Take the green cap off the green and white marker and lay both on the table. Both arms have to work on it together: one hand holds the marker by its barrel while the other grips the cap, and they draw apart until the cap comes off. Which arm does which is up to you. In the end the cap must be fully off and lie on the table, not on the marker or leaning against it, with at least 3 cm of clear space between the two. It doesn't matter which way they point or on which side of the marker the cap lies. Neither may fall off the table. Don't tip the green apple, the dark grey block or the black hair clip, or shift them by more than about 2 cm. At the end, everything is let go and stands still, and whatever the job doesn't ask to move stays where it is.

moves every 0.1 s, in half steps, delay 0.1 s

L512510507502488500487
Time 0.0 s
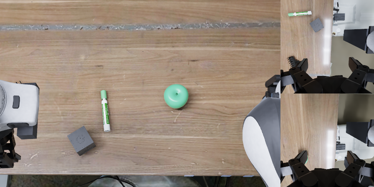C570 R563678296499600499502499400085e566593178 L436680291500600497505497400085e441592175

L521520515502476498487
L541538526504462498488
L556556533502452496500
L562572537502446494500
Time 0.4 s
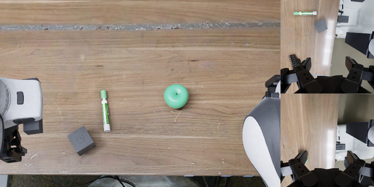C570 R563678296499600499502499400085e566593178 L439681294500600500517500401072e441592176

L564580542500444494500
L560582543500442494500
L558580543498442494500
L556580543498442494500
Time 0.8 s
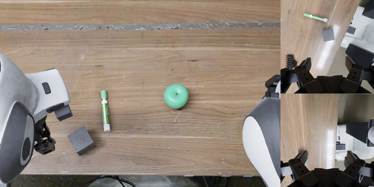C570 R563678296499600499502499400085e566593178 L448689299502600505543503410072e443589183

L556580543500442494500
L556580543500442492500
L556582541500442492500
L554584541500442492500
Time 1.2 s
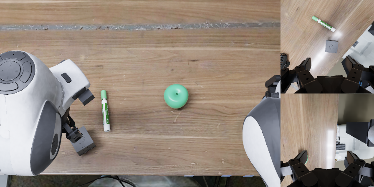C570 R563678296499600499502499400085e566593178 L457699306502600508566505425072e446586193

L554584541500442492500
L554586541500442492500
L554586541500442492500
L552588543500442492500
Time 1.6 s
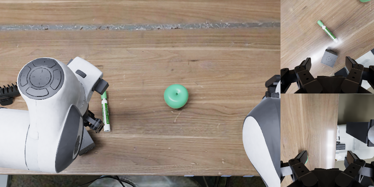C570 R563678296499600499502499400085e566593178 L464709311502599512585505447072e448585205

L547588547500442492500
L542588544500446494500
L536582540500454494500
L532574536498460492500
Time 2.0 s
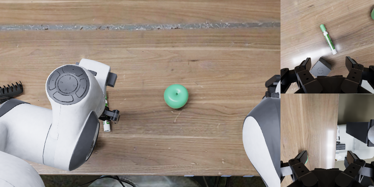C570 R563678296499600499502499400085e566593178 L470717315500599515596505471072e448585217

L523556527498474492500
L517548523498476494500
L513542519498476496500
L511538515500476496500
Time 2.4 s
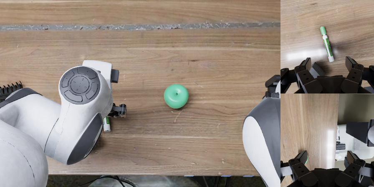C570 R563678296499600499502499400085e566593178 L473726319499599516599502489072e446587230

L511538515500478496500
L509538513500480496500
L509538513498478496500
L511538511498478494500
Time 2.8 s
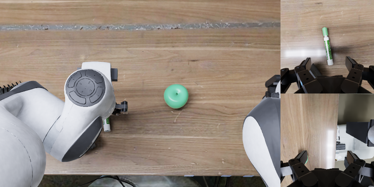C570 R563678296499600499502499400085e566593178 L473729320498598518600502500072e444588234

L512536509498478494500
L512532507498484496500
L510526507498492498500
L510522507
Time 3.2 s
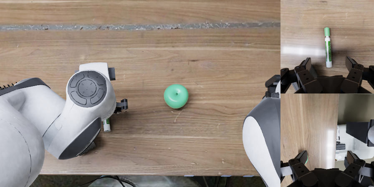C570 R563678296499600499502499400085e566593178 L473731321498598518600501510072e444589237

L510518505
L510518505
L510518505
L510516505
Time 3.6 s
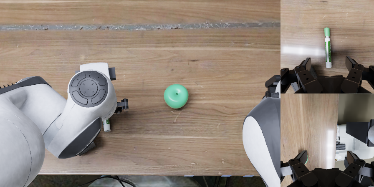C570 R563678296499600499502499400085e566593178 L473732321497598518599501510072e444589238

L508514502
L504508502
hold
hold
